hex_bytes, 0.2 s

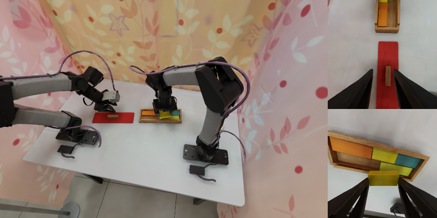R 4 639 452, 0 100 -1, 97 0 22, 58. L -262 633 486, 52 85 4, 3 2 -100, 42. Camera 707, 0 80 60, 100 0 0

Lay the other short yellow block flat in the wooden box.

82B7668158038098777987E480A8018078287FD864
